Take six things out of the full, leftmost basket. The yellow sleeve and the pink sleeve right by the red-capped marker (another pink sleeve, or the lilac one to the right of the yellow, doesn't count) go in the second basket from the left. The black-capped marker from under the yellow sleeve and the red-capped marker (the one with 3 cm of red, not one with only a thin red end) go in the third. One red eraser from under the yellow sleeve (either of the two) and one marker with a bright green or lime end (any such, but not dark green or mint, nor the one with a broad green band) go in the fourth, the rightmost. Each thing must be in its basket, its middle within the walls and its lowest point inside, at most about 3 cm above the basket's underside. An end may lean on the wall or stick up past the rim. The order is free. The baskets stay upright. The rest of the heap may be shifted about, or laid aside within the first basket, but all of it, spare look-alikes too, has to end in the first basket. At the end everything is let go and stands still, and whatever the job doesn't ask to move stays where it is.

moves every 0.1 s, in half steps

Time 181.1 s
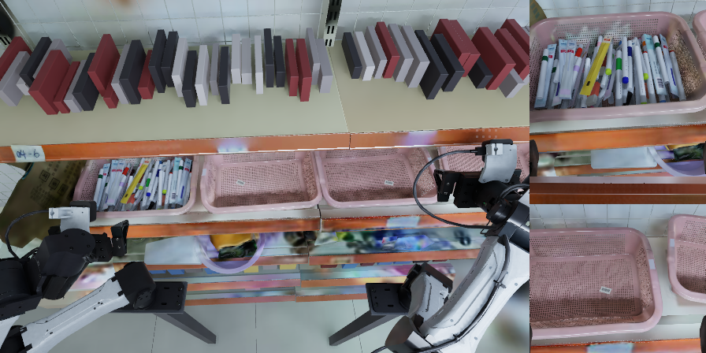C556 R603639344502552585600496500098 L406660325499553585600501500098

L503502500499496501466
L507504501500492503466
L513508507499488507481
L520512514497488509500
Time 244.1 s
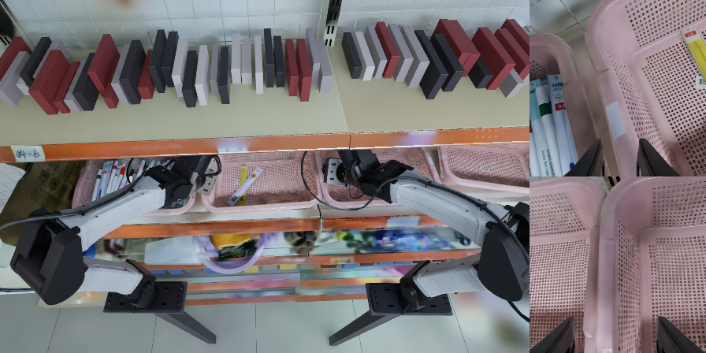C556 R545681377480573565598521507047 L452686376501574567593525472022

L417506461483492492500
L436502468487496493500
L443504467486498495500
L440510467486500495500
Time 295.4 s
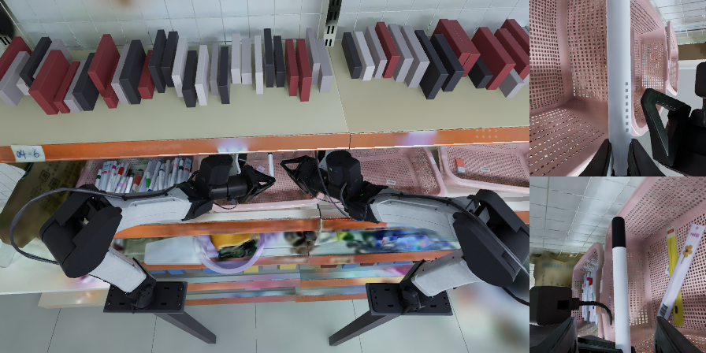C556 R512673372428534560542591498045 L503680365583540539542409502011

L503496500
hold
hold
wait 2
R486508517501500499500
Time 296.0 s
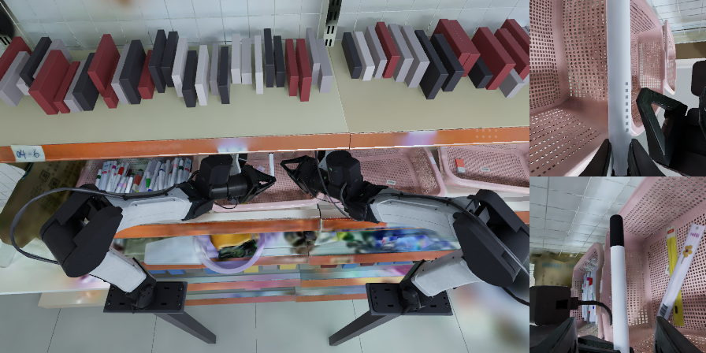C556 R512674372428535560542591498045 L504680365584539539541409502011

R474516530504498499500
R474510530
R471496530509498503500
R472480529510500507500
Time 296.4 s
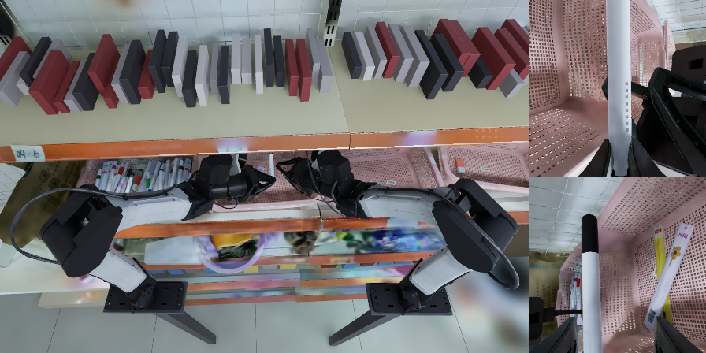C556 R508680376429538559545589496045 L504680365584539539541409502011

R469478531511500508500
R475484526509500506500
R479486521507500504500
R479484519507500504500
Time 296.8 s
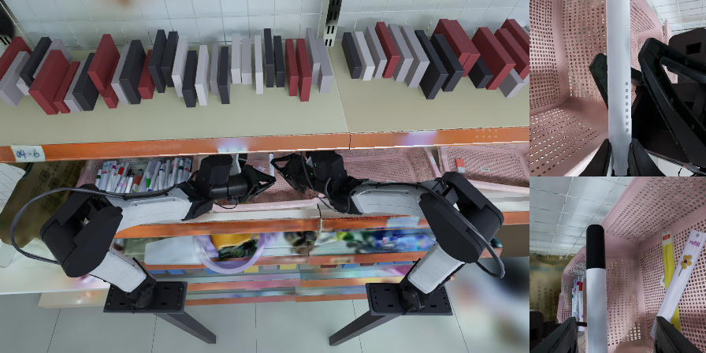C556 R505680379428537559544590497045 L504680365584539539541409502011

R479484519509500506500
R480486517507500504500
R482488519507500504500
R485484519507500504500
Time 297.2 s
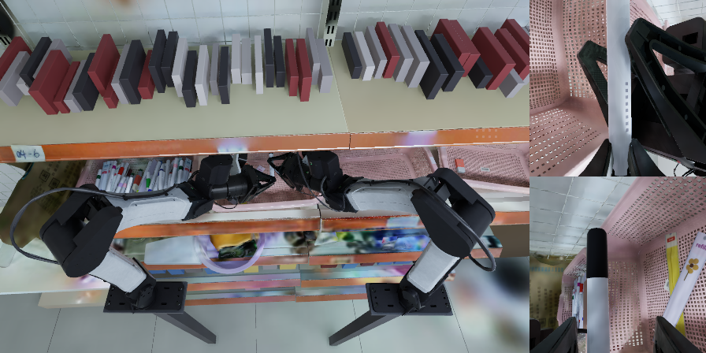C556 R503681381428536559544590498045 L504680365584539539541409502011

R489482514506500506500
R493482510504500504500
R494482509504500504500
R496482507504500504500
